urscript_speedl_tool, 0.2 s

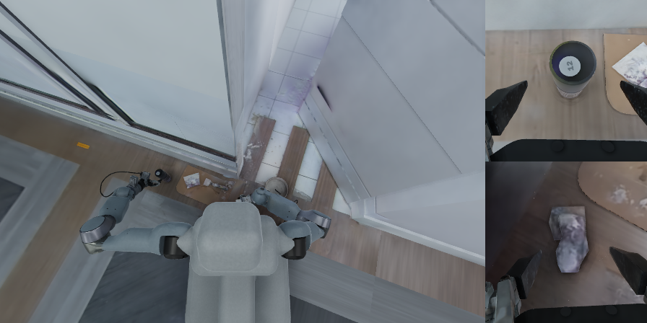R -37 1485 167, -46 88 -9, -21 -1 98, 82. L -609 1372 355, 22 79 57, 94 -1 -35, 101. Camera 1549, -1 95 32, 100 1 0

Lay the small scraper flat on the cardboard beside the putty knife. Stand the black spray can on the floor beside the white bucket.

speedl(in_tool([-0.018, -0.003, 0.077, 0.04, 0.02, -0.03]), a=5) # right
rq_move(49) # right
speedl(in_tool([-0.042, -0.001, 0.129, 0.00, 0.00, 0.00]), a=5) # left
rq_move(0) # left
